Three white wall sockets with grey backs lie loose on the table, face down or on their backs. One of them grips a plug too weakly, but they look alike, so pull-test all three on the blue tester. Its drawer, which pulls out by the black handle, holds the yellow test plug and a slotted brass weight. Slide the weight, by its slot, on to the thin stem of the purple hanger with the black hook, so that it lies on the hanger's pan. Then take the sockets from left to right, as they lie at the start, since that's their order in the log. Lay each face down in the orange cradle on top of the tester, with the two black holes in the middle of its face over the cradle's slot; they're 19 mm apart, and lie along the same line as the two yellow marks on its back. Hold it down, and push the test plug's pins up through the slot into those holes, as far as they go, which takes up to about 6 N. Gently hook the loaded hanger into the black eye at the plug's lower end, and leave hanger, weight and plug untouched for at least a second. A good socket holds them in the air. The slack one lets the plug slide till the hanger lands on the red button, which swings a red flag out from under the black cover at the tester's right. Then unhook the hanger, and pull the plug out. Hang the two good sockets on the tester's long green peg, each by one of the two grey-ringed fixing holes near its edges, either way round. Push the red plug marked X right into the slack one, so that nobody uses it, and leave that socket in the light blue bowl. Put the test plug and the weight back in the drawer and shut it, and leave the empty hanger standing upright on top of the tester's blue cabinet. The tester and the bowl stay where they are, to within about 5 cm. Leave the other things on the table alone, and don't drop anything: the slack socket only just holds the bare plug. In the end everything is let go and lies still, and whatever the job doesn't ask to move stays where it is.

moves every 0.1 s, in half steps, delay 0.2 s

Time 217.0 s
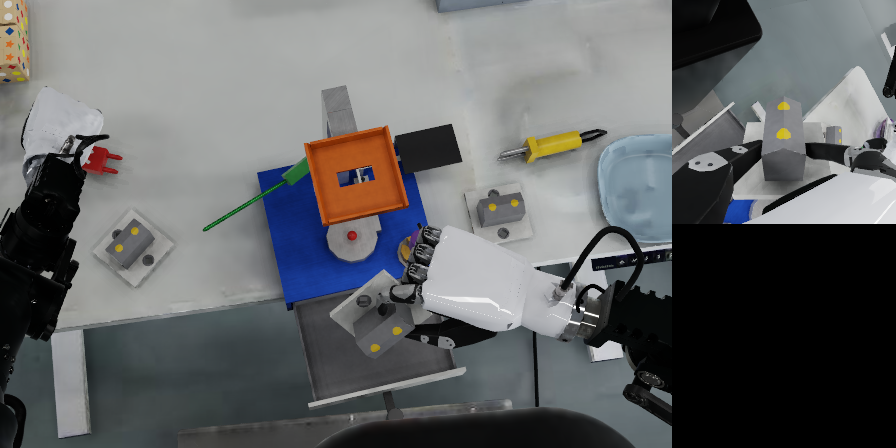C573 R514731294428566476431440542027e620687265 L417789358500600499523501597031e421704270

R501526492506494499490
R499522494508494499490
R499520494508494499490
R498520496506496499490e497528486
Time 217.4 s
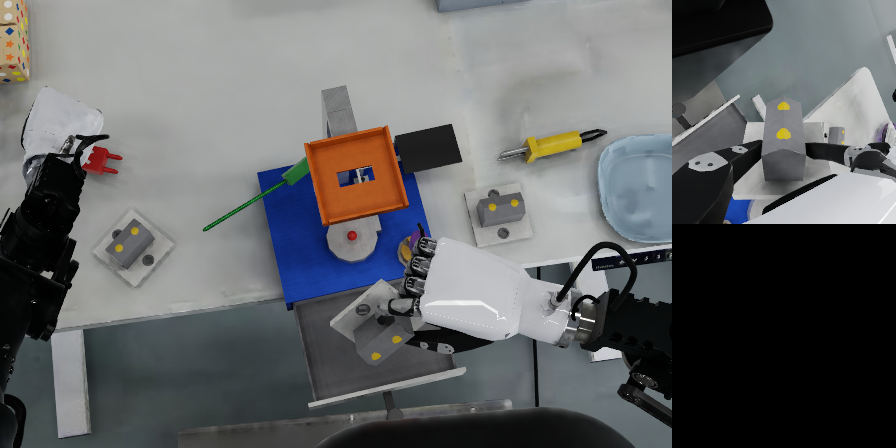C573 R514735293430568477429440536027e619692263 L417789358500600499523501597031e421704270

R498518496506496499490e500532482
R501524490502496498490
R501514492
R498508498504498498490
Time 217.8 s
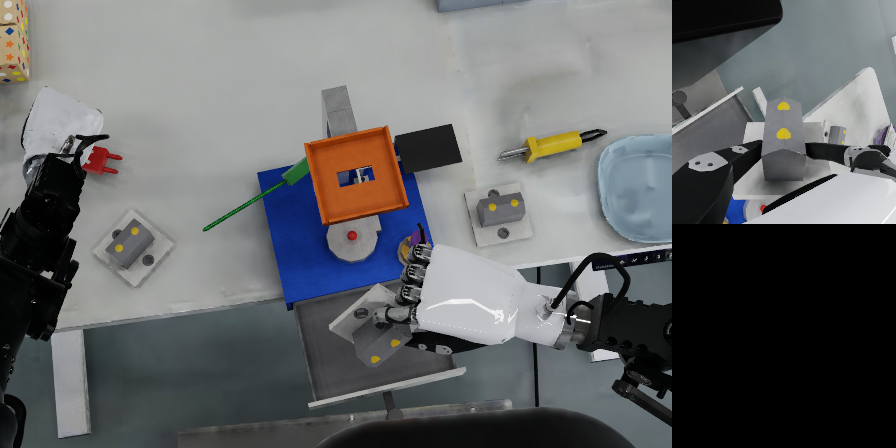C573 R514739292432570479427438530027e619696262 L417789358500600499523501597031e421704270

R498510498506496499490e497522488
R498510500e497526486
R501518492500498500490
R501514494504496498490
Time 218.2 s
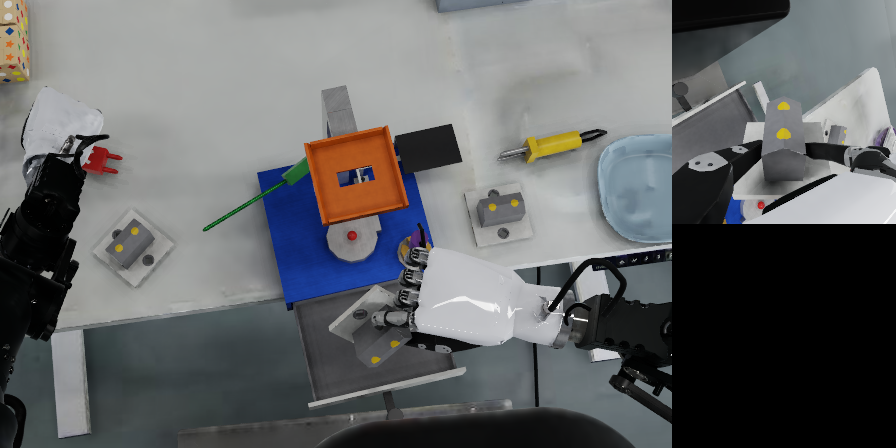C573 R514740292433572480426438526027e618698261 L417789358500600499523501597031e421704270

R498510498506496499490
R498510500
R498510498504498500490e495520490
R498510498506496499490e497520488
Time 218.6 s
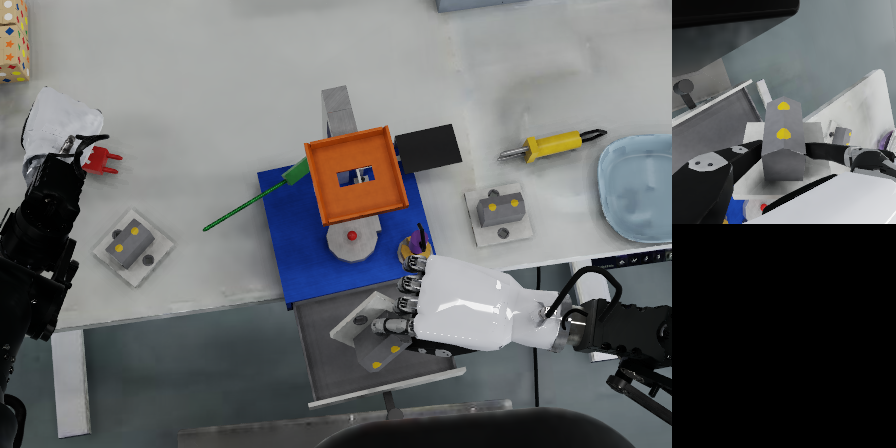C573 R514743292434573481425438522027e617700260 L417789358500600499523501597031e421704270

R499514494
R500512498502498500490
R500510498504496500490
R498506498
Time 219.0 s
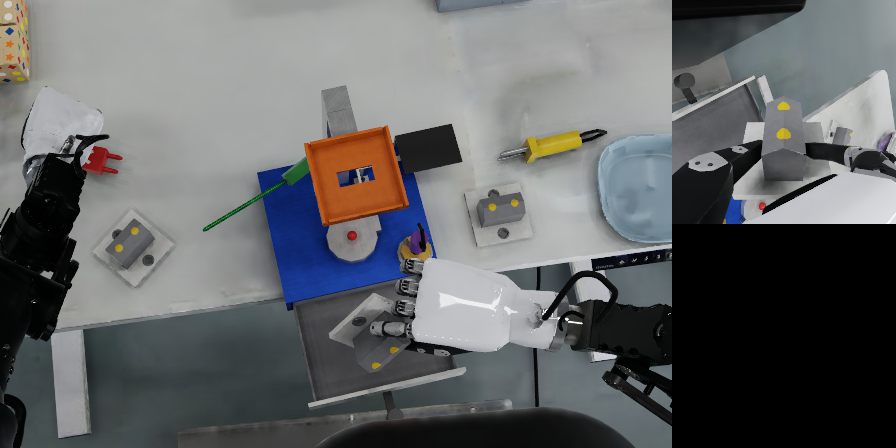C573 R514744292435574483424438518027e617703259 L417789358500600499523501597031e421704270

hold
hold
hold
hold
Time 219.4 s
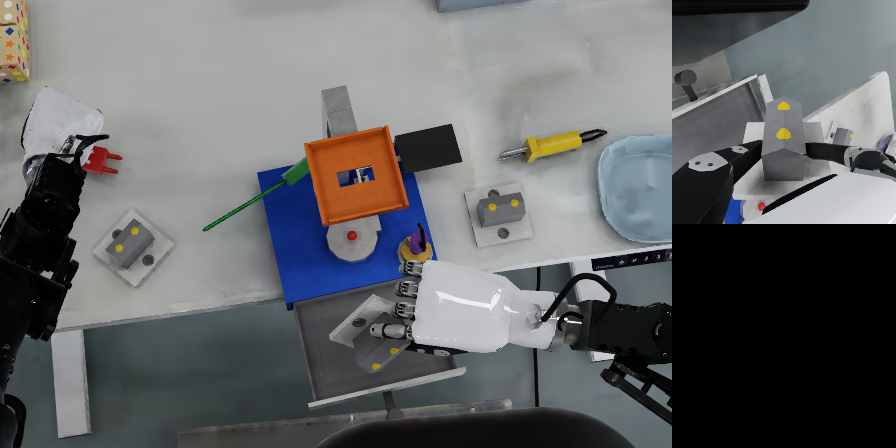C573 R514745292435574483424437516027e616703259 L417789358500600499523501597031e418703268

L524480478507504491490
L528476474507506489490
L540466457510508483490
L547440448514510477490
L543422440512512475490
L529412444508512475490
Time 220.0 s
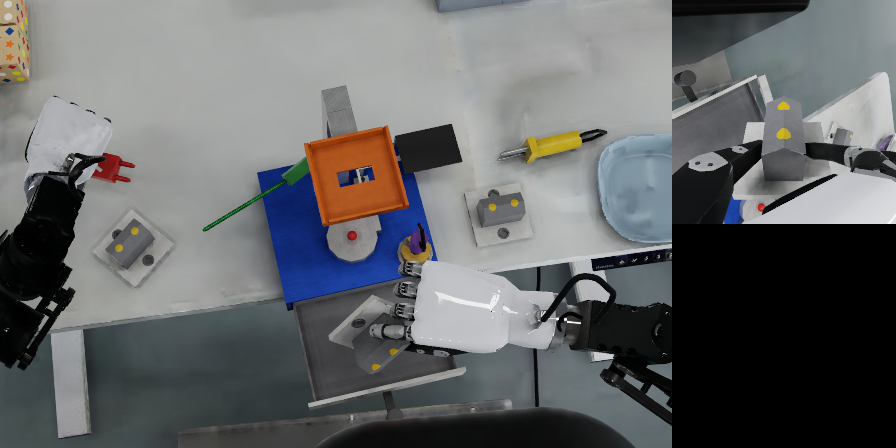C573 R514745292435574483424437516027e616703259 L425780350512599507528489595031e407698261

L527408448506512474490
L520404452506512476490
L520404454504514476490
L528408454504516474490
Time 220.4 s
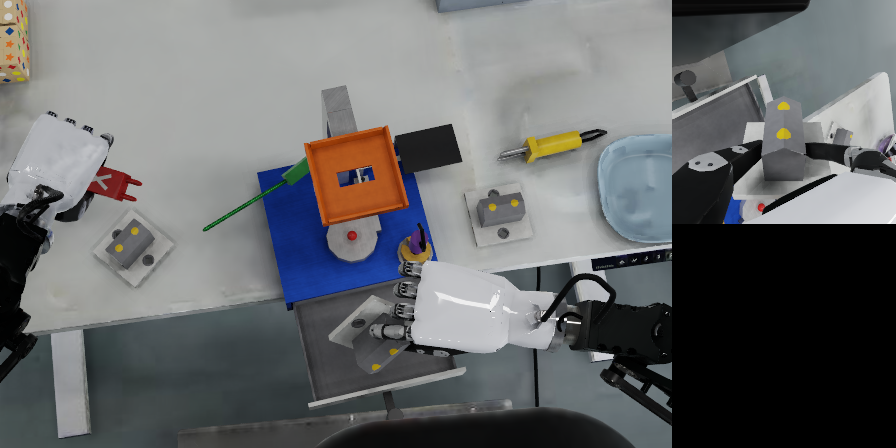C573 R514745292435574483424437516027e616703259 L430764341528595511532480593031e395689250

L538410455504518472490
L550436460504518476490
L553460466504518480490
L555474469502518482490
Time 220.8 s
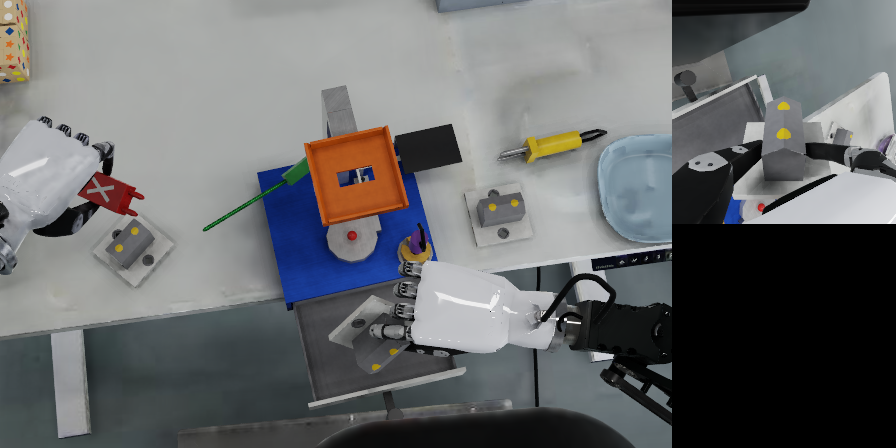C573 R514745292435574483424437516027e616703259 L437746332547588509538471588031e389679240

L556484475503516484490e499514492
L564494475505518484490e502526498
L571502472505518484490
L568508476505518486490
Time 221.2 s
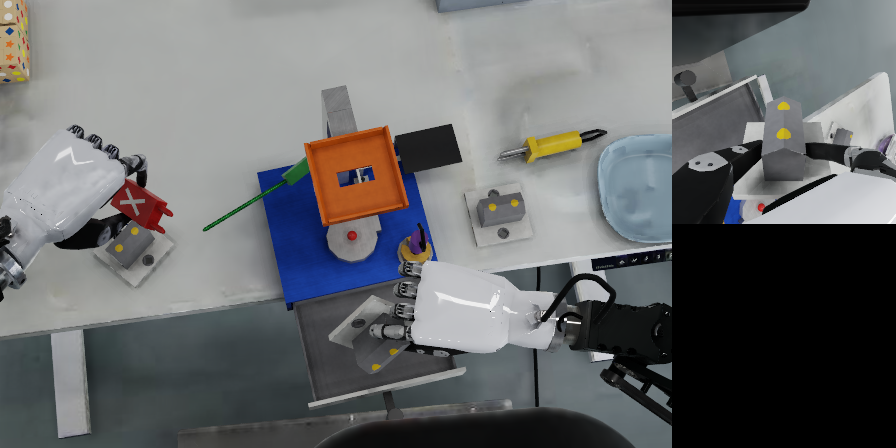C573 R514745292435574483424437516027e616703259 L448740327558581505545463581031e389679238

L570512478505518486490
L570516478505518486490
L570520480505516488490
L570524482503516490490
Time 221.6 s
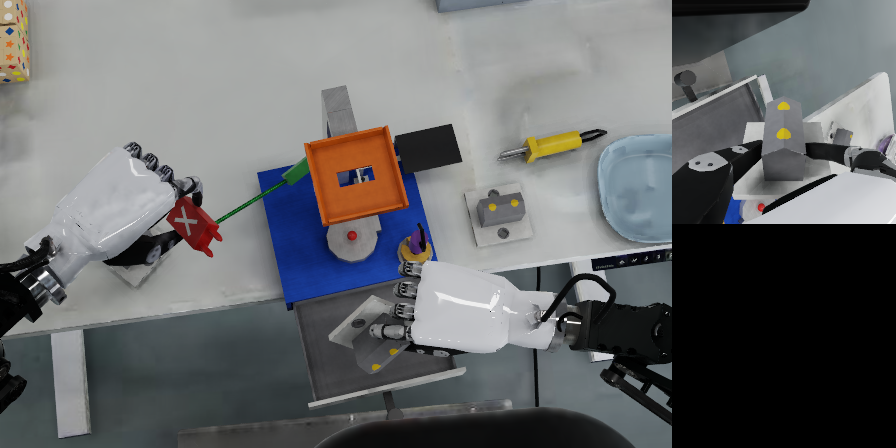C573 R514745292435574483424437516027e616703259 L463741322566575500551455573031e391685241

L568524482503516490490
L568524482505516490490
L568528482505516490490
L568528482505516490490e533558511
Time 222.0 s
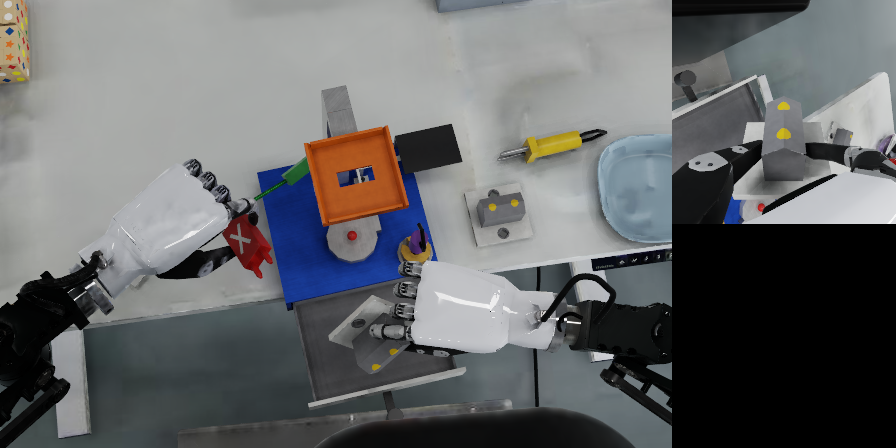C573 R514745292435574483424437516027e616703259 L477746319571570495556449565031e395694245

L568530484505514492490e538560507
L565530486505514492490
L561526487505514492490
L539518491503508494490
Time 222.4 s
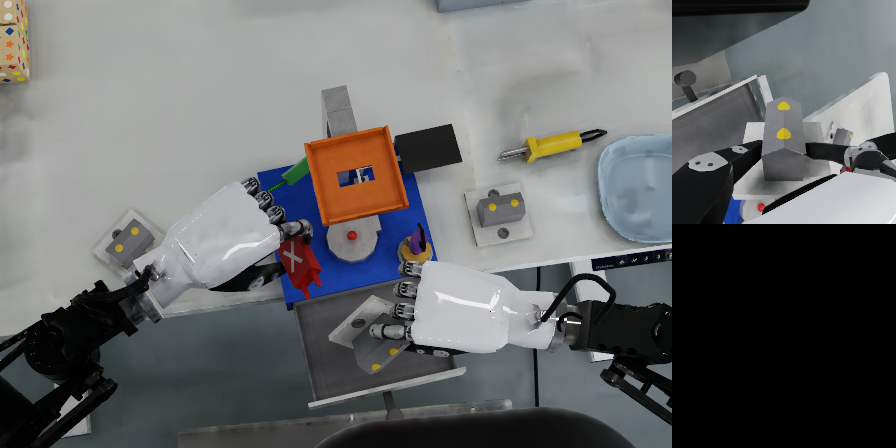C573 R514745292435574483424437516027e616703259 L492752315574566489560442556031e402705248

L533514493502506496490e524532496
L531516493502506496490e527534494
L533516491502506496490
L525512494502506498490
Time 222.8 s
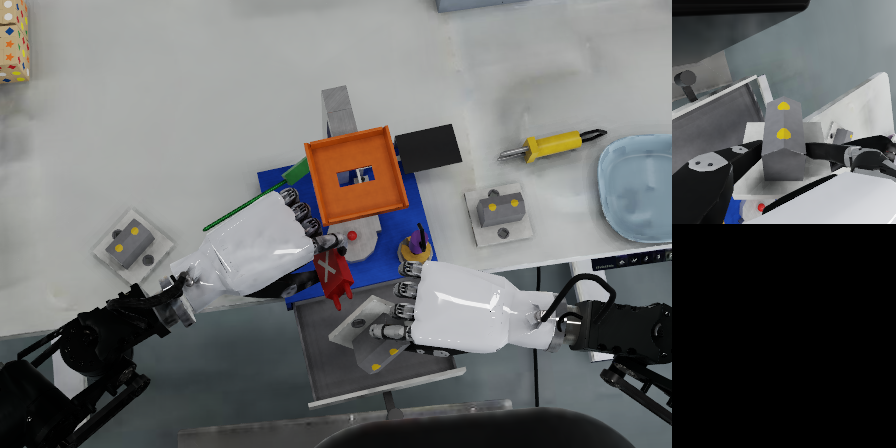C573 R514745292435574483424437516027e616703259 L499755314575565487561440551031e407710250

L521508494
L516506497502504498490e519522492
L516506497e519524490
L514508497500502496490
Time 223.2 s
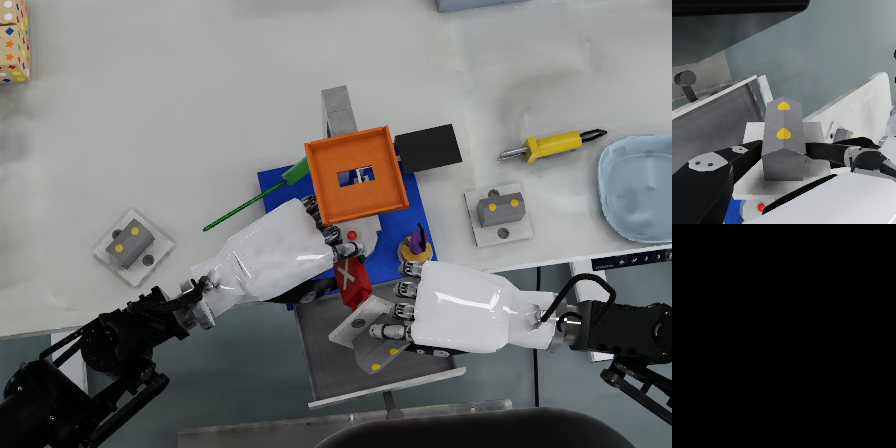C573 R514745292435574483424437516027e616703259 L503757313575564485562438548031e411714250

L512508495
L512506497
L508504497
L504502498
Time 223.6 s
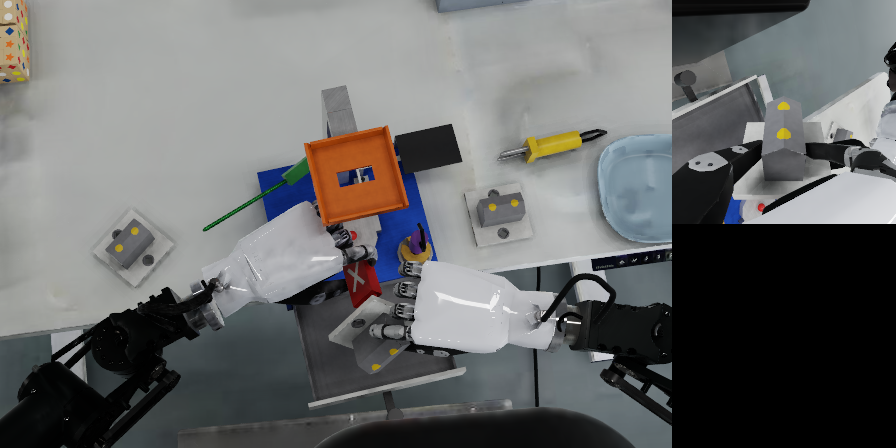C573 R514745292435574483424437516027e616703259 L506758312576563484562437546031e414717249

hold
hold
L501500490498502500490
L501498484
L502494480
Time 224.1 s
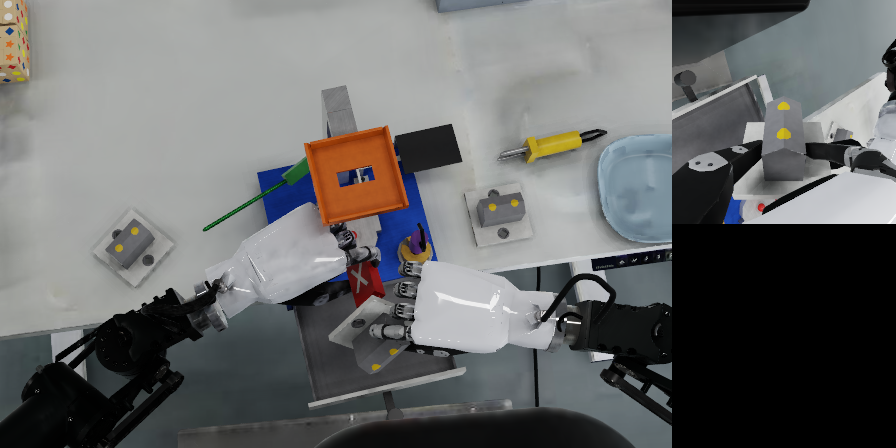C573 R514745292435574483424437516027e616703259 L507758312576563484562437546031e414717249

L504492480
L503496486
L501498488
L503496486
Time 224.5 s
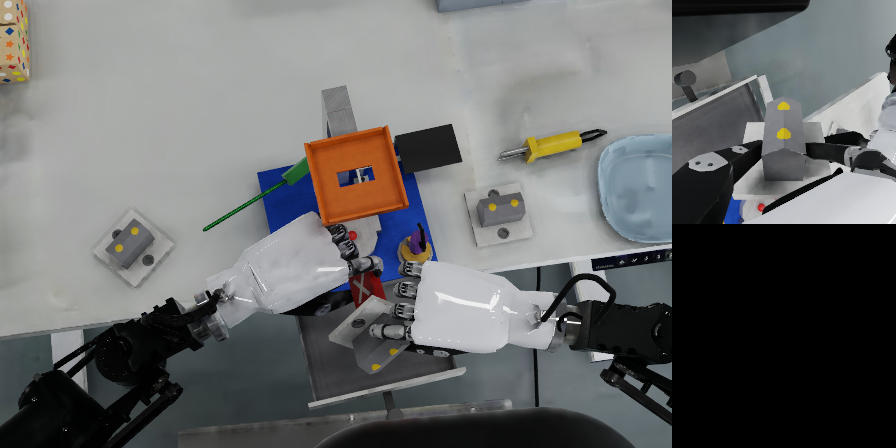C573 R514745292435574483424437516027e616703259 L507757309576562483562437547031e412717248

L503494486
L505494484
L505494484e497504486
L505494484
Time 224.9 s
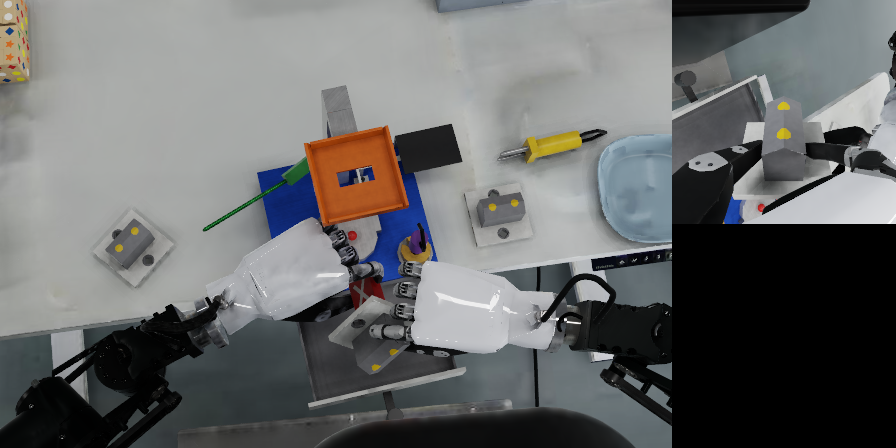C573 R514745292435574483424437516027e616703259 L507756307576563483562437547031e411717246

L503496490
L503498494
L502498496
L502500496
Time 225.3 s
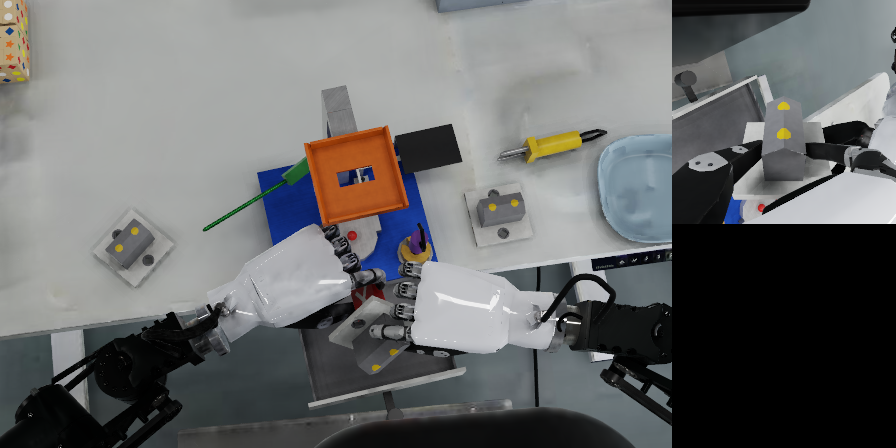C573 R514745292435574483424437516027e616703259 L508755305576563483562437547031e411717245

L502500496
L502500496
L502498496
L502498496
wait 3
L502500498498500500523
L502500498498500500523
L502498498498500500514
L495502506
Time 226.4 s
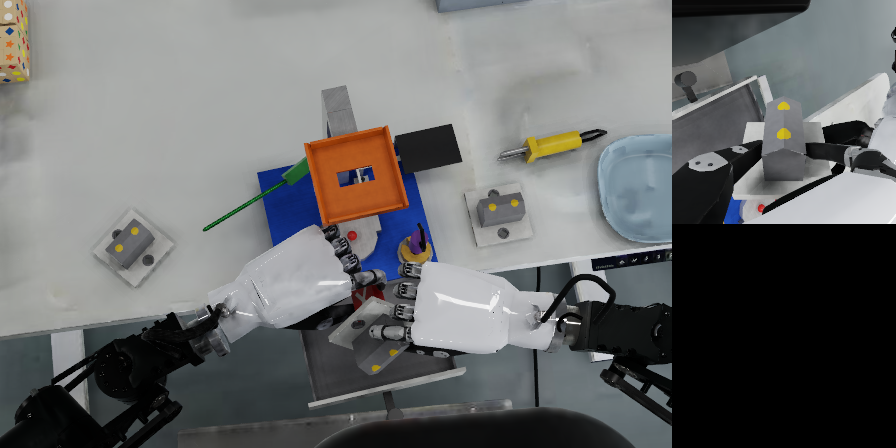C573 R514745292435574483424437516027e616703259 L509755304576562482562437546042e411717245

L495502506
L496502504
L496502504
L487496509
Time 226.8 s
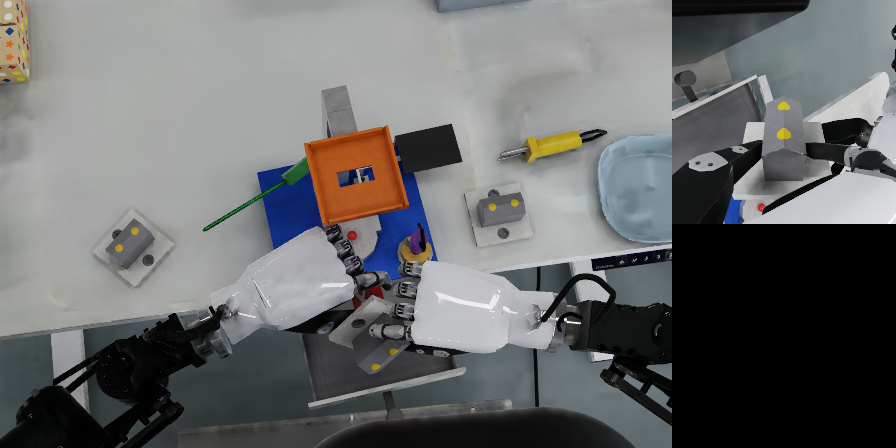C573 R514745292435574483424437516027e616703259 L508755304576562482562438547044e410717245

L481490512
L479488514
L489494507
L492496505
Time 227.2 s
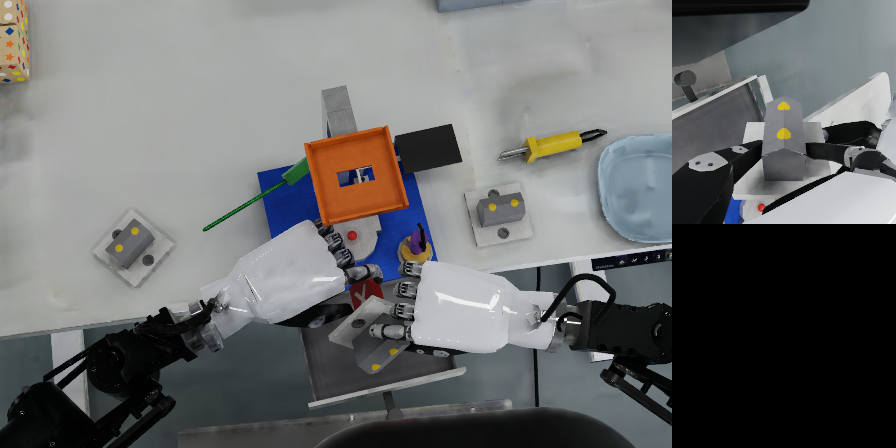C573 R514745292435574483424437516027e616703259 L505754306576562482562438548044e409716245

L490494505
L487494509
L487494509
L487494507
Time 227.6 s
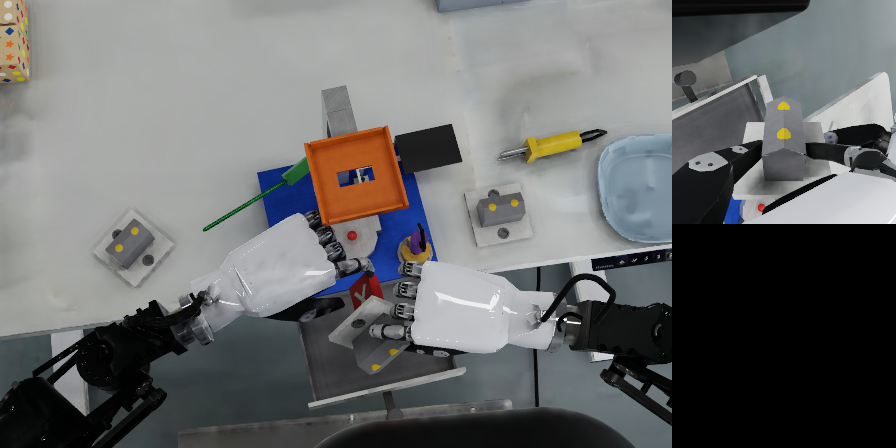C573 R514745292435574483424437516027e616703259 L503753308576562482562438548044e408715245

L490494505
L496498504
hold
hold
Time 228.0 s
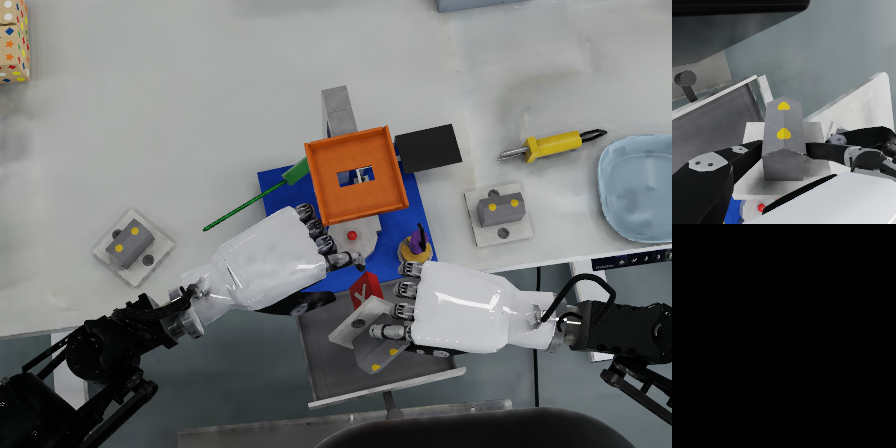C573 R514745292435574483424437516027e616703259 L501752309576563482562438548044e407714245

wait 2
R512502503501504494490e508486499
R541508514502512480490e526454498
R578510527505522466490e543416492
R603504539510532459490e548396482
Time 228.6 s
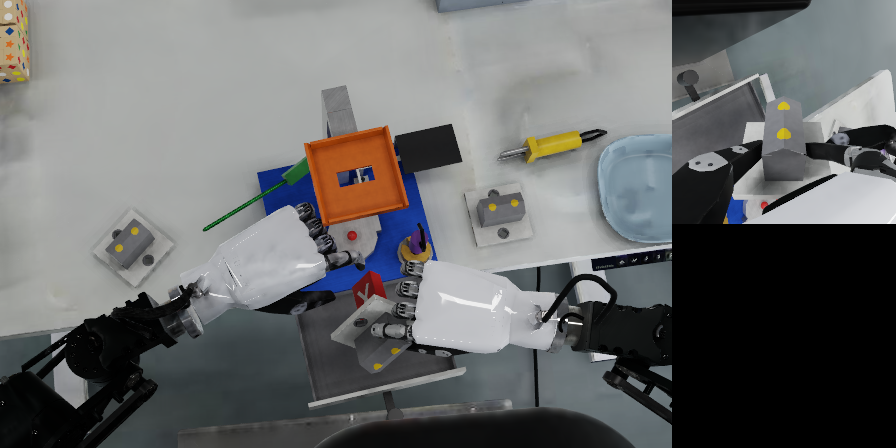C573 R516746292439578485421442520027e619698259 L501752309576562482562438547044e407714245

R605496539511534463490e540400473
R576490529508524475490e526430478
R535492515505510488490e511468489
R510496503
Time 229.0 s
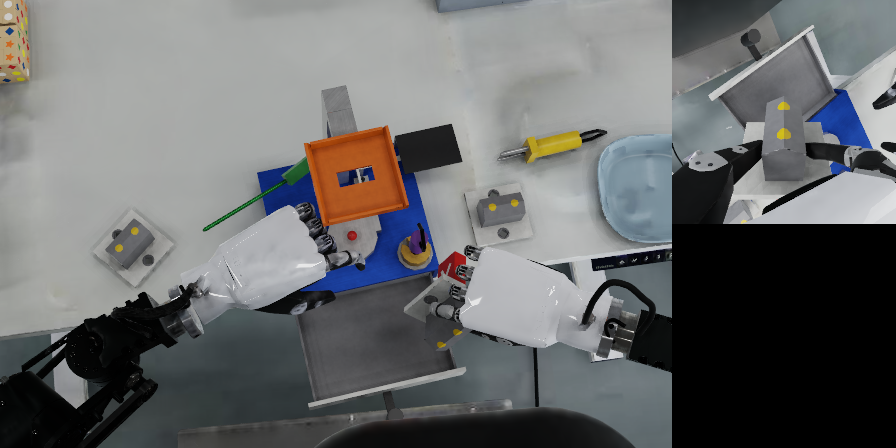C573 R535747299458591499415460534027e625684256 L501752309576562482562438547044e407714246

hold
hold
hold
hold
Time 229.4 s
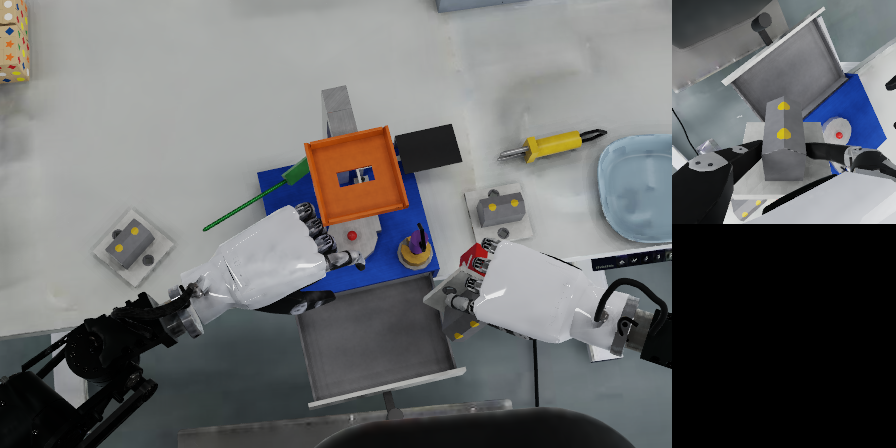C573 R536747299459591501415461535027e626681255 L501752309576562482562438547044e407714246

R509502507500504496490
R519502514503506494490
R525502516503508492490
R527502516503508490490
R527500516505508490490
R527500518505508492490
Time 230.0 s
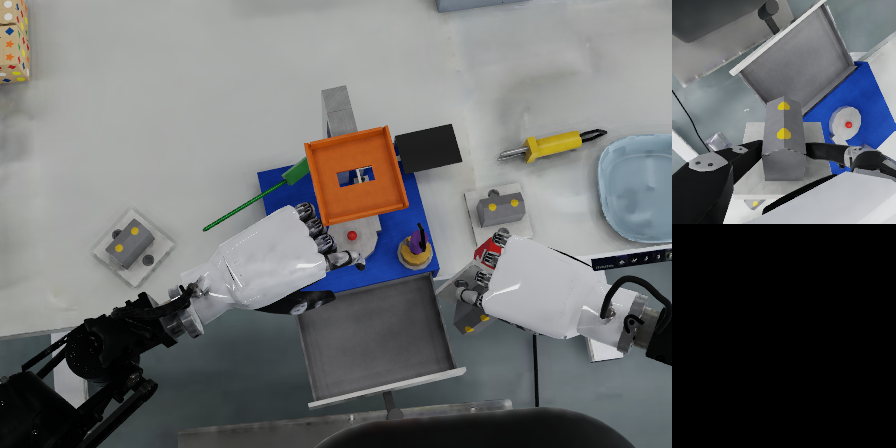C573 R540747302464593504414465538027e627679254 L501752309576562482562438547044e407714246

R523500516503508492490
R523502518503508492490
R523502518505506492490
R526504520505506492490
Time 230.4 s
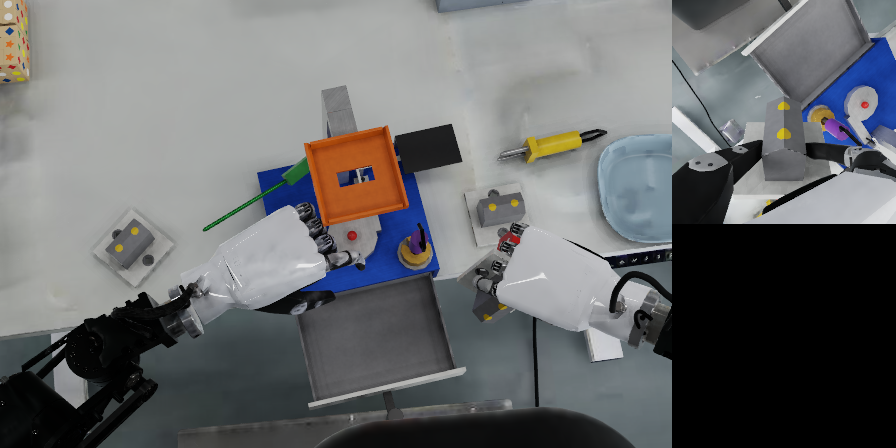C573 R544747305468595507415468542027e628678253 L501752309576562482562438547044e407714246

R526502520503508492490
R526502520505508492490
R524502520505508492490
R524504520503508492490
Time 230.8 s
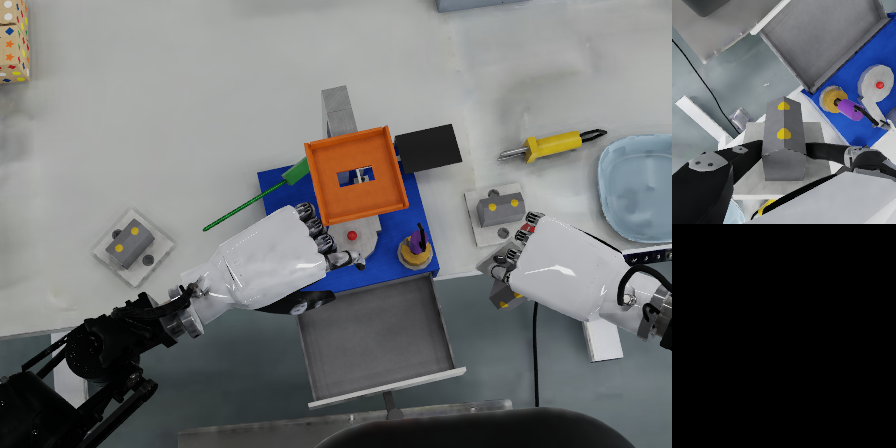C573 R549748308474596512415472545027e628676252 L501752309576562482562438547044e407714246

R519502516503506494490
R519502518505506494490
R520504520505508494490e497490506
R524506520503508492490e497488508
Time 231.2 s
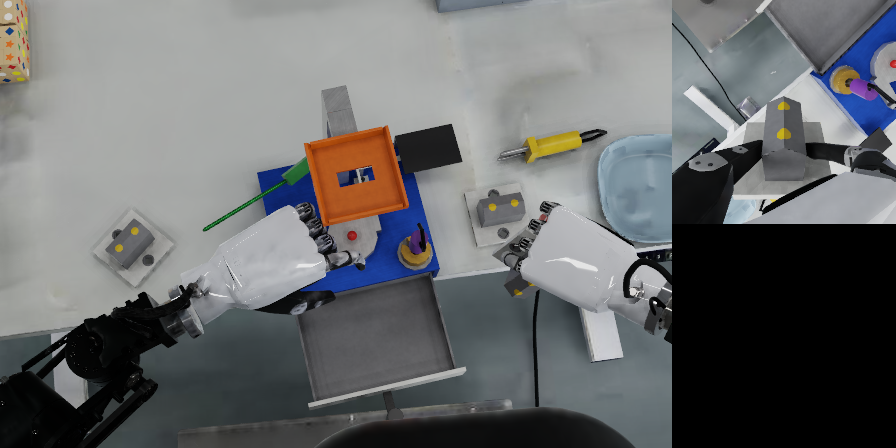C573 R553749311479597515416474548027e628675252 L501752309576562482562438547044e407714246

R522496526507506493490
R524502524505508492490
R524506520503508492490
R524506520505508492490
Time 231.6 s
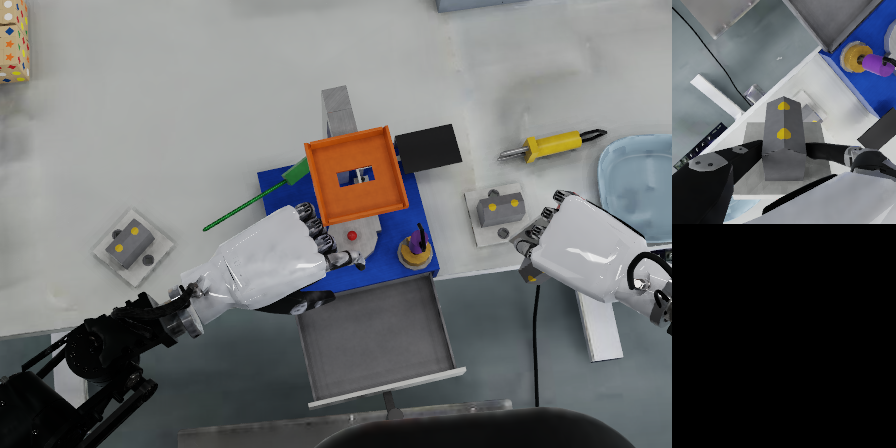C573 R557750315484597518417477551027e628674252 L501752309576562482562438547044e407714246

R519504518505506494490
R519508516503506494490
R521510518503508494490
R522510520503508492490
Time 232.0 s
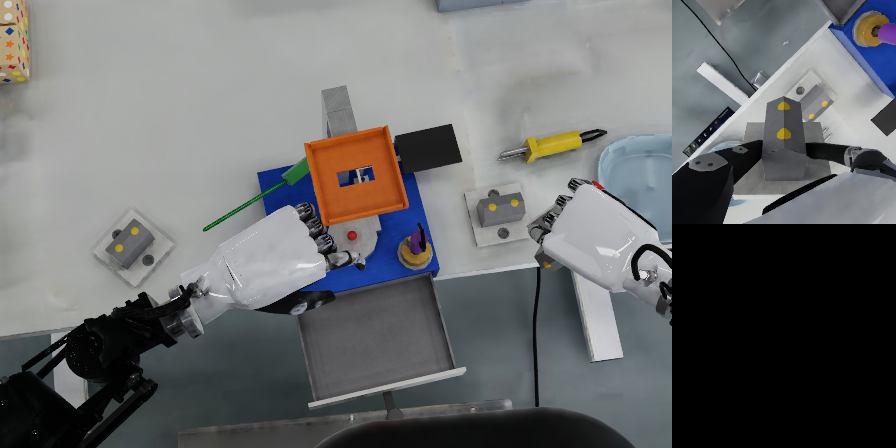C573 R562751319490597521419479555027e628674253 L501752309576562482562438547044e407714246

R523512518503506492490
R520510520505506494490
R520510520505508494490e495496514
R521512518503508492490e495496516
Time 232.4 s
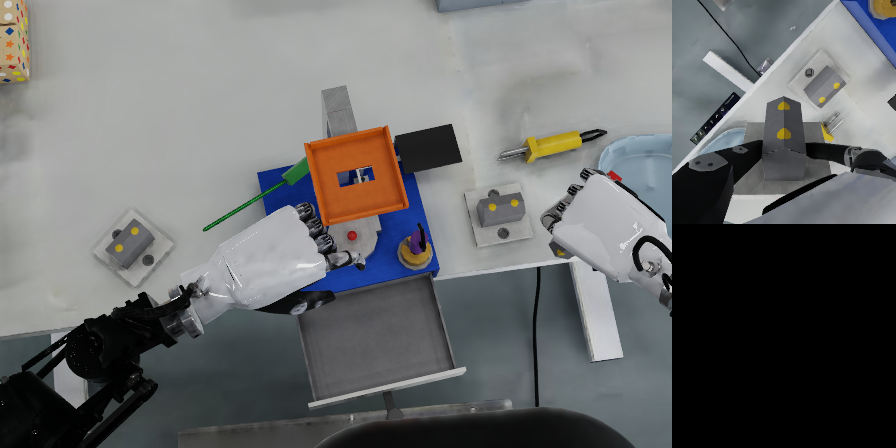C573 R566752323495597525421481559027e627675254 L501752309576562482562438547044e407714246

R514498525506506495490
R516504521505506494490
R519512518503506492490
R521514518503508492490
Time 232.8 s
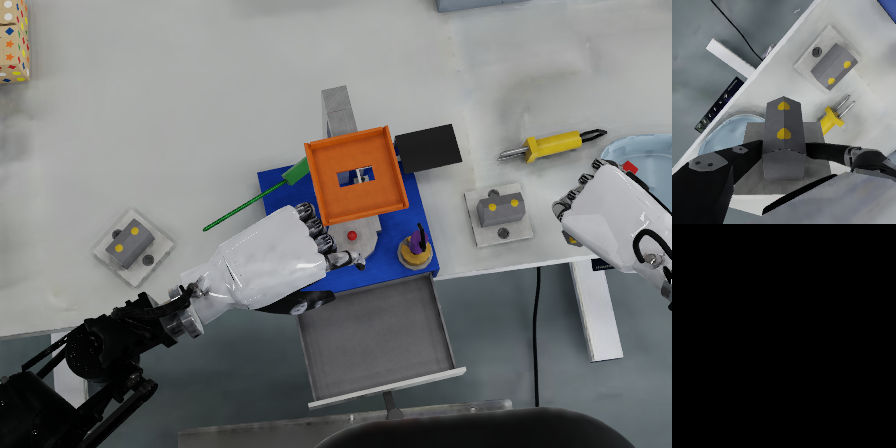C573 R569754326500596526423483562027e627675255 L501752309576562482562438547044e408714246

R521514518503508492490
R521516518503506492490
R521516516503506492490e490498519
R521516516503508492490e490498519
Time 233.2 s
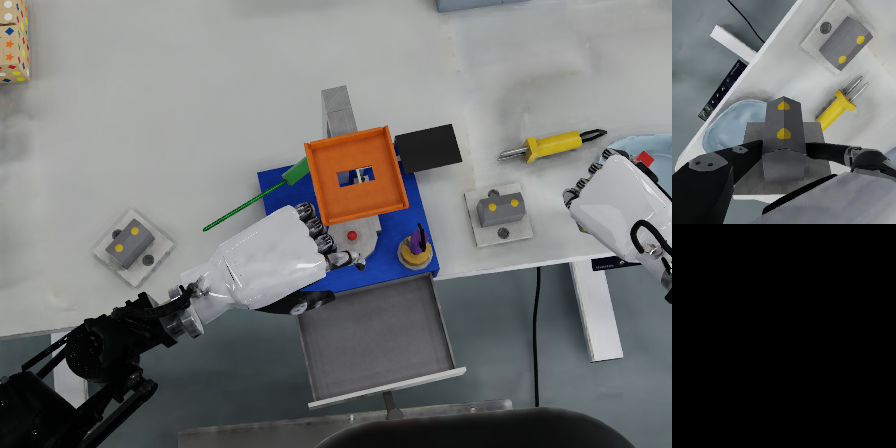C573 R574756330507595529426486565027e626676257 L501752309576562482562438547044e408714246

R508498525506506497490
R510506519505506494490
R517516516503506492490
R521520514503506490490
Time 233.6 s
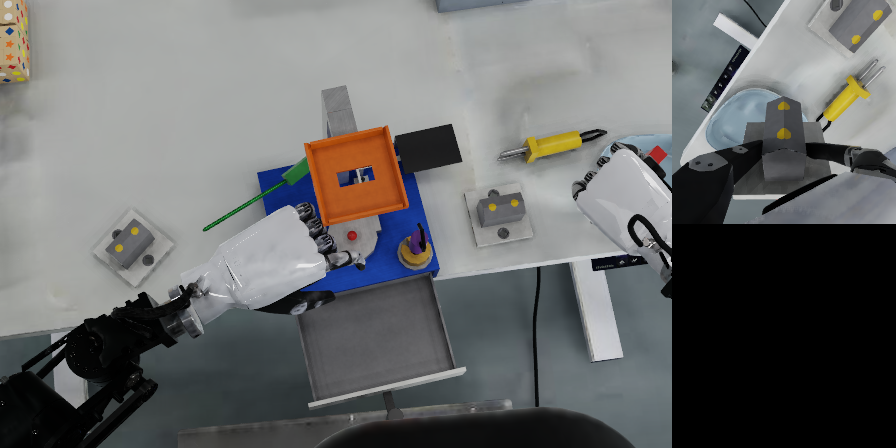C573 R577759333513594531429487569027e624677260 L501752309576562482562438547044e408714246

R521520512503508490490
R519520514501508492490e486502521
R517520514501506492490e486500523
R510504523506504495490
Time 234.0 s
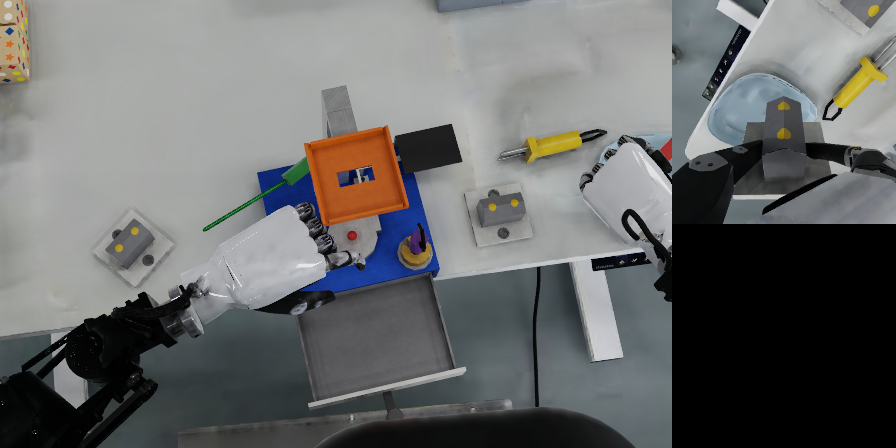C573 R581762335520593531431491572027e623679262 L501752309576562482562438547044e408714246

R507506515505504494490
R511514507501504494490
R512516505501504494490
R514514505501504494490
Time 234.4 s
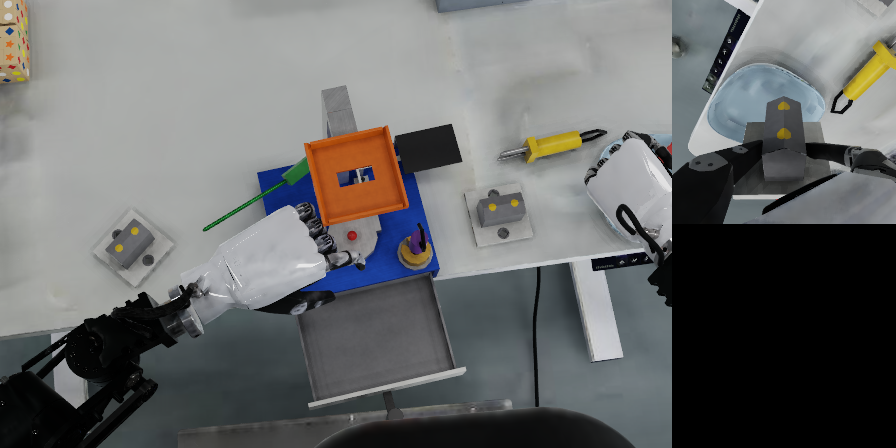C573 R583764338524591532433491574027e621680265 L501752309576562482562438547044e408714246

R510514505501504494490
R510514505501504494490
R508514503
R508510503500504496490e491500513
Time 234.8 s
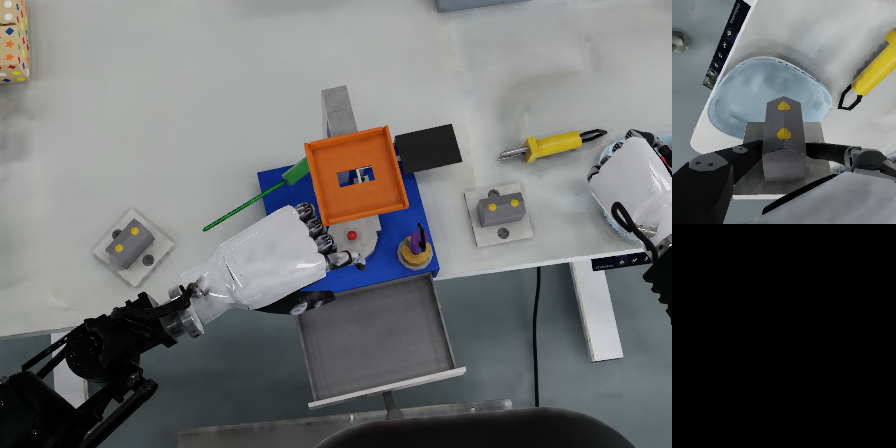C573 R585766340528590532435493576027e620681266 L501752309576562482562438547044e408714246

R508510503e491498513
R501500512502502496490
R505502508
R506506505502502496490
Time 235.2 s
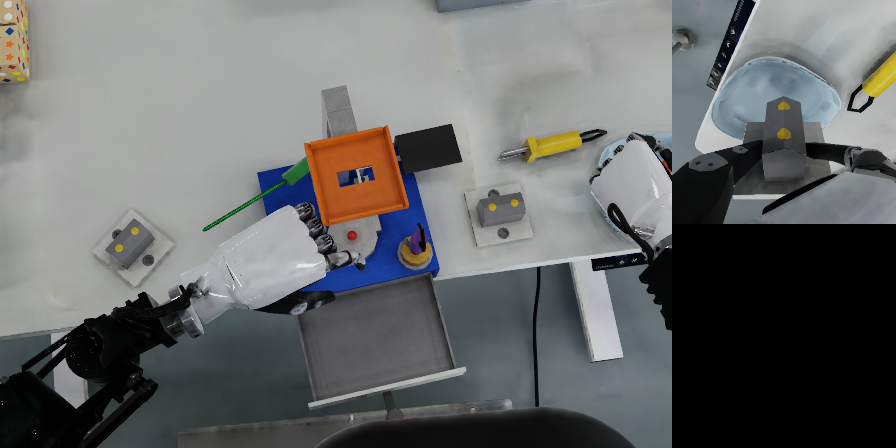C573 R587769340532589532437495577027e618682268 L501752309576562482562438547044e408714246

R508508505
R506510503500502496490
R508510503
R508510503500502496490
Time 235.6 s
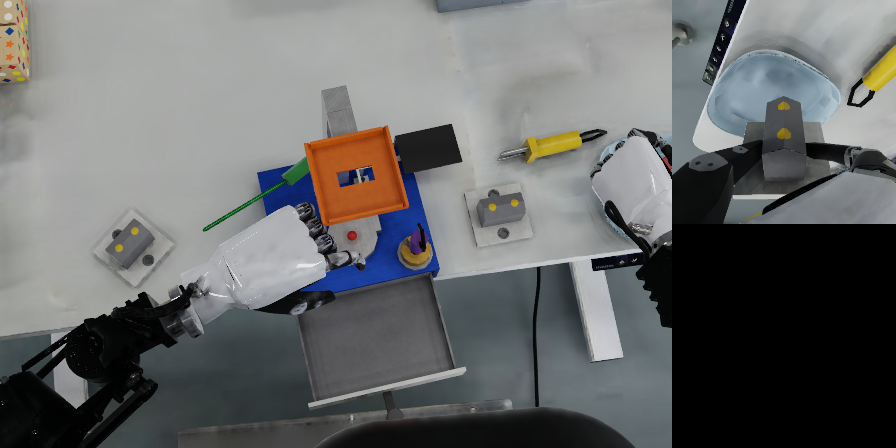C573 R588769341533588533437495578027e618683269 L501752309576562482562438547044e408714246

R508510503
R506510503500504496490
R506508501
R502504498
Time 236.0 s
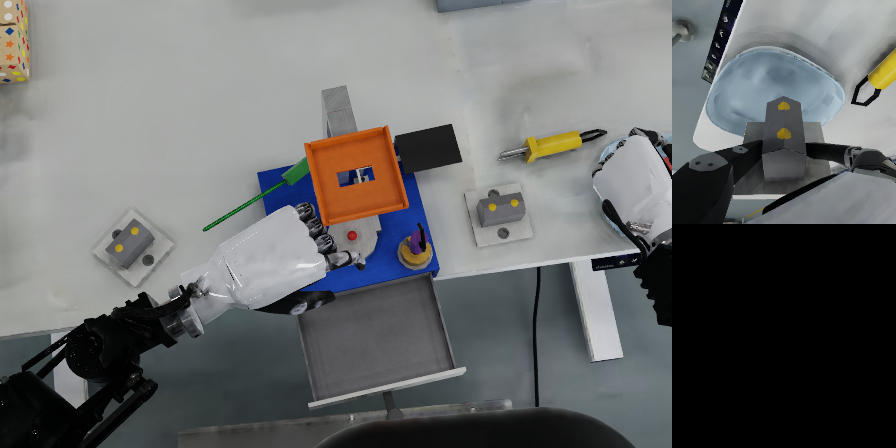C573 R589771342536587533439496579027e617684270 L501752309576562482562438547044e408714246

hold
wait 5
R508510503500502496490
R513518507501504492490
R513522507501506490490
